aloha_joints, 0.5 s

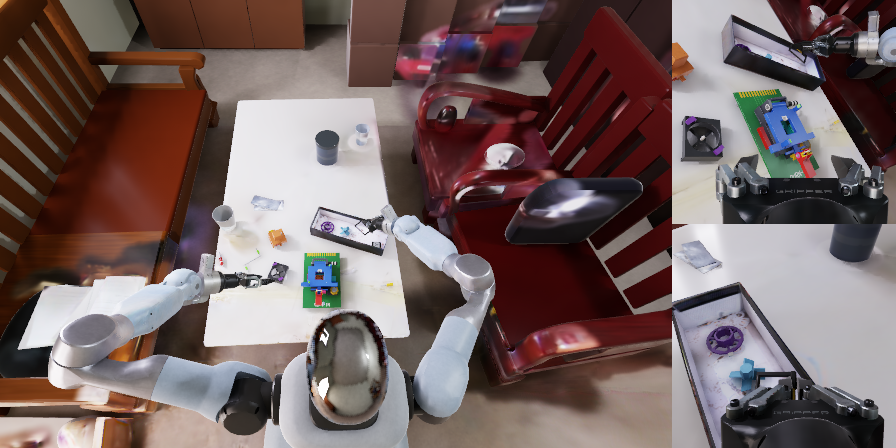R joints 20 57 -81 57 85 -15 -14, 740 -137 81, 55 45 -71, 64 -76 2, 7. L joints 89 23 -23 -105 -112 14 38, 418 242 217, 31 -74 -59, -46 -66 59, 81. Camera -90 32 1383, 53 -3 -85, -3 -100 2
[1.558, 0.410, -0.402, -1.838, -1.950, 0.247, 0.658, 0.78, 0.349, 1.000, -1.412, 0.989, 1.479, -0.258, -0.236, 0.07]

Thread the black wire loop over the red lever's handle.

[1.648, 0.439, -0.532, -1.855, -1.745, 0.132, 0.688, 0.78, 0.404, 0.877, -1.418, 1.215, 1.248, -0.206, -0.286, 0.00]
